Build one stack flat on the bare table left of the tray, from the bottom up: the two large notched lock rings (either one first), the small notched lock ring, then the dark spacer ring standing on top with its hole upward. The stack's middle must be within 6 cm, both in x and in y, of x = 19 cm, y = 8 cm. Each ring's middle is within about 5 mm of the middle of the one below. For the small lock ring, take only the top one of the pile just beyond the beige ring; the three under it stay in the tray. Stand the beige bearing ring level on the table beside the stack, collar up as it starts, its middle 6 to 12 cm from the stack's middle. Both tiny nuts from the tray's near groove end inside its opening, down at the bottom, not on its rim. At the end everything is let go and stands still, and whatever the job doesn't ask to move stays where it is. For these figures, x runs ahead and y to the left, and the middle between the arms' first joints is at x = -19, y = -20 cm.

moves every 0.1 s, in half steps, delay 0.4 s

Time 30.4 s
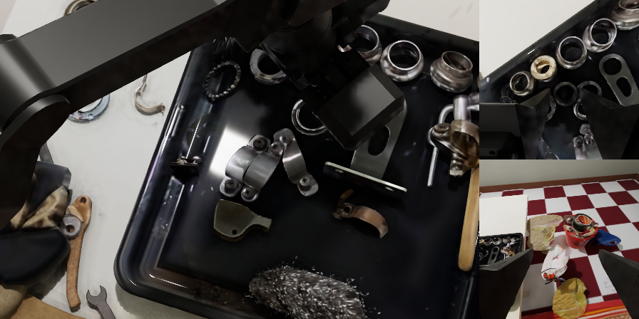C572 R594623263534562571590500457085 L519686330518597515562500422037

L500500500500500500492
L500500500500500500495
L500500500500500500495
L500486500500500500506
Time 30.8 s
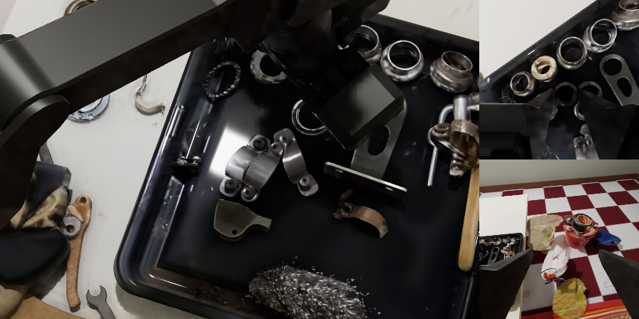C572 R594623263534562571590500457085 L519686331518597515562501422030

L500470500
L464456498
L431452497500496500500
L391474495500492500500
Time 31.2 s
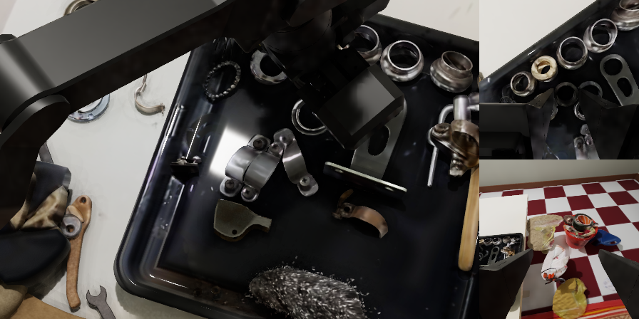C572 R594623263534562571590500457085 L519686330518597515562501422029

L370492493500488500500
L359500492502486499500
L359502492502486499500
L370504491502488499500
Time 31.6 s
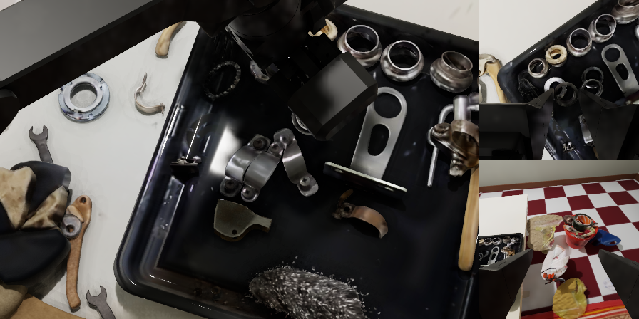C572 R594623263534562571590500457085 L507678330517597515564501423029

L376510491500490500500
L418522497
L460532498
L490520498
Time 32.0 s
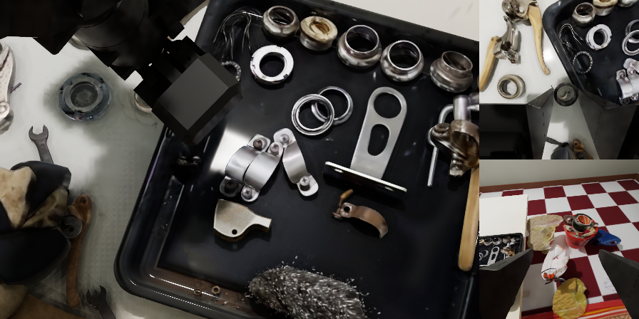C572 R594623263534562571590500457085 L479679328516597517571501430029

L497506499
hold
hold
hold
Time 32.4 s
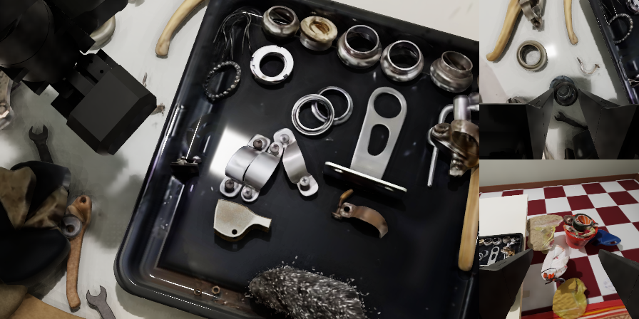C572 R594623263534562571590500457085 L468684327516597517573500432029

L501496502
hold
L497506499
L497514497
L497520499
L497520499
L497518499
L500514500
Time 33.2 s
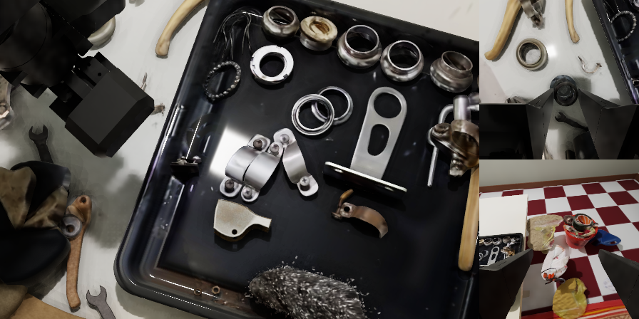C572 R594623263534562571590500457085 L467684327516597518573501432029

L500508500
L499504498
L499502498500500500514
L500502500500500500511
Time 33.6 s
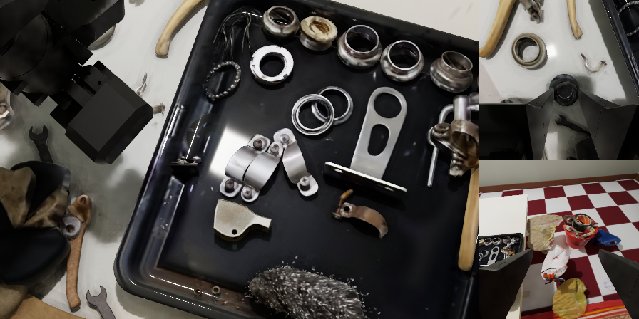C572 R594623263534562571590500457085 L467688327516597518573501432029

L500502500500500500505
hold
hold
hold
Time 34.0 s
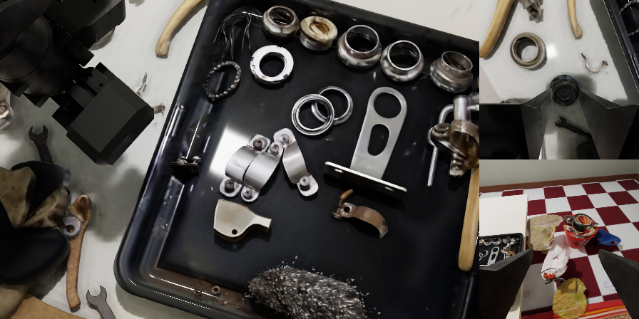C572 R594623263534562571590500457085 L467688327516597518573501431044

hold
L501480497
L501462497
L525452463498494501500
L547452427493488503500
L565472400485474506495
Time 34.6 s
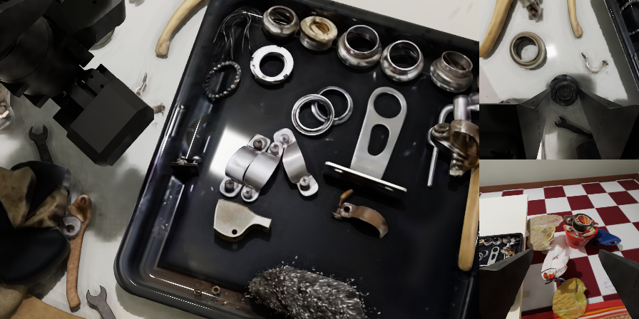C572 R594623263534562571590500457085 L467687326516597518573500431037

L569490389482462508495
L573500381478454510495
L574500380476452510500
L569504389480462509500
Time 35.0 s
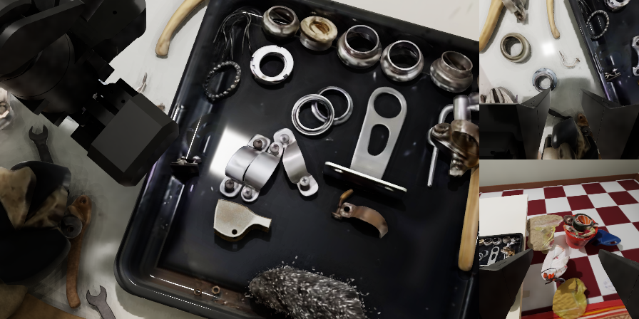C572 R594623263534562571590500457085 L475678315512598514578499437036

L566510395486472508500
L543524433493486503500
L521534467
L505524491
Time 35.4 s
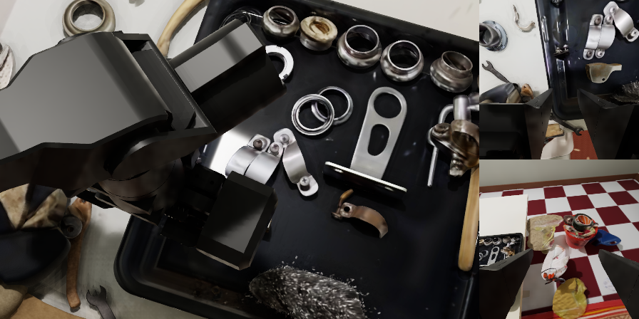C572 R594623263534562571590500457085 L490679291501600503594500465031

L501510497
hold
hold
hold
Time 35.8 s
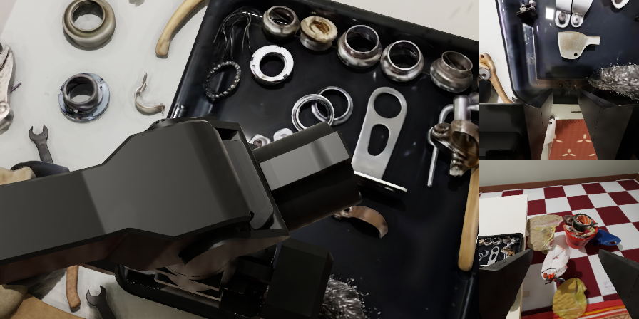C572 R594623263534562571590500457085 L495684282499600500595501470031

hold
L500508500
L502518499
L499526498
L500530500
L500524500
L500518500
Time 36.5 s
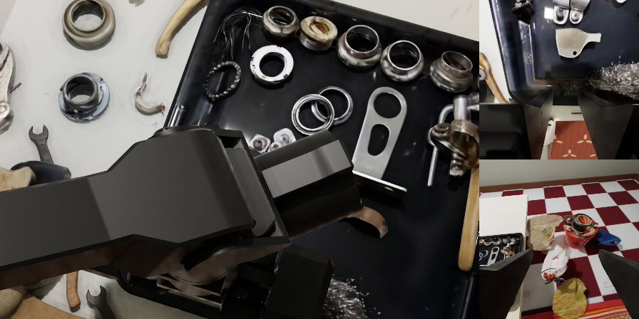C572 R594623263534562571590500457085 L495686282500600500595501470031

L500514500
L500514500
L500510500
L500504500
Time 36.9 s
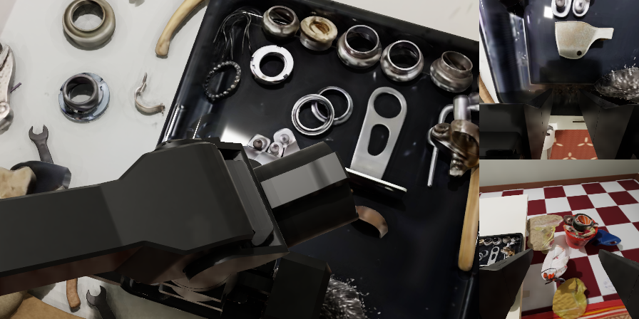C572 R594623263534562571590500457085 L495690282500600500595501470031

L498500501500500500495
L500500500500500500495
L500500500500500500495
L500500500500500500495
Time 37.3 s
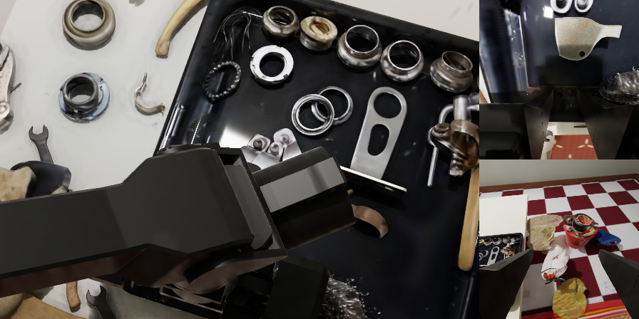C572 R594623263534562571590500457085 L495692282500600500595501470031

L499500498498500501495
L500500500500500500495
L501500502500500500495
L500500500500500500495
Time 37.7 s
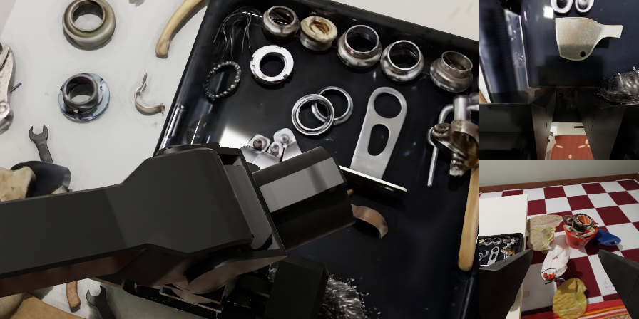C572 R594623263534562571590500457085 L495692282499600500595501470018

L500494500500500500495
L499486498500500500495
L500474500500500500495
L503466501500500500495
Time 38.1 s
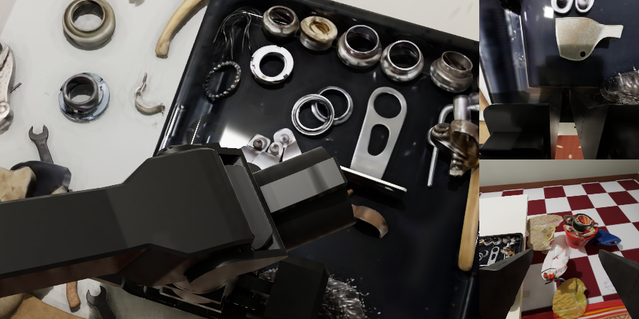C572 R594623263534562571590500457085 L495692282499600500596501470011

L501468502
L501474502500500500508
L501486502
L501494502
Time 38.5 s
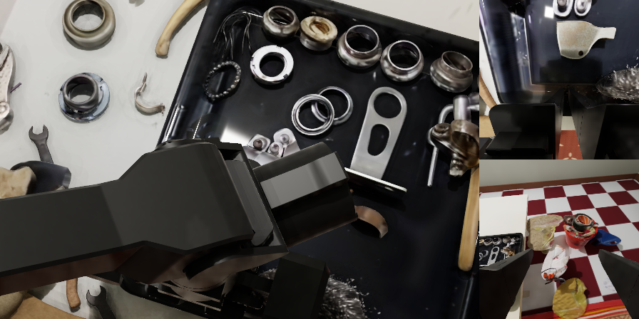C572 R594623263534562571590500457085 L495688282499600500595501470005

hold
hold
L499482503
L497466508
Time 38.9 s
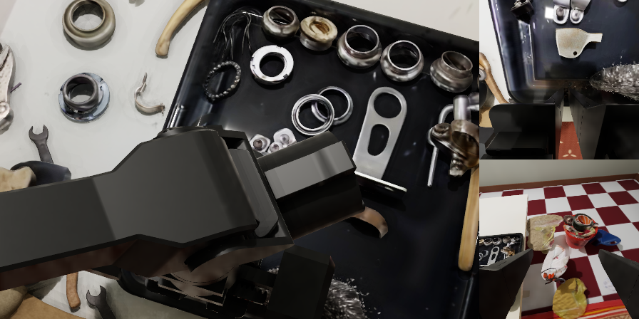C572 R594623263534562571590500457085 L495685282499600500595501470005

L480466548
L461476587
L450488616503500501500
L448496621
L445500624
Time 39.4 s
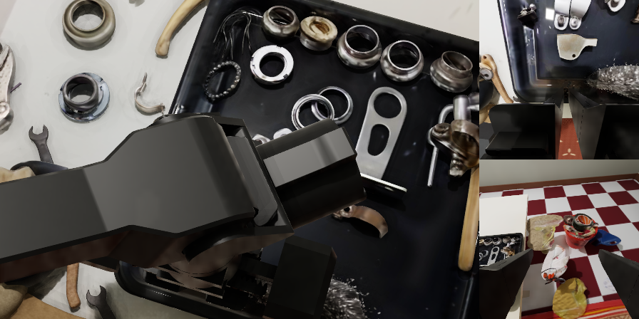C572 R594623263534562571590500457085 L494680285499600500596501471005

L445498624
L444498622
L445498624503500501500
L446500622
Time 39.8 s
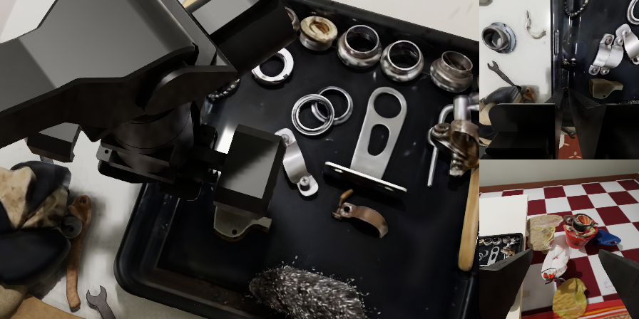C572 R594623263534562571590500457085 L484679309499600500596501471005

L446506622
L462528584
L479550546
L494548516
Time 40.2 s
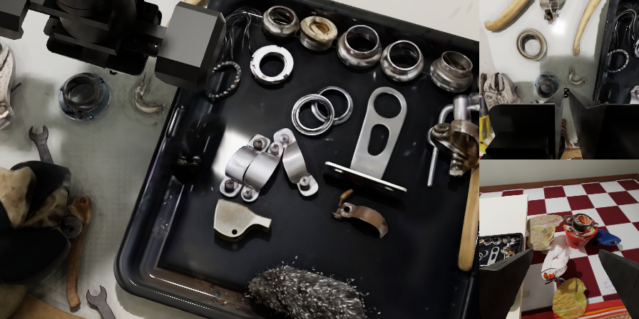C572 R594623263534562571590500457085 L473679334500600500596500471005

L500530504
L500512500
L502504499
hold
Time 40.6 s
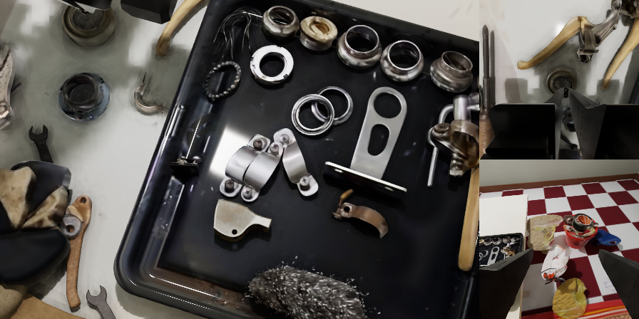C572 R594623263534562571590500457085 L467686346499600500596501471005

hold
L500502500500500500517
L500502500500500500517
L500500500500500500509
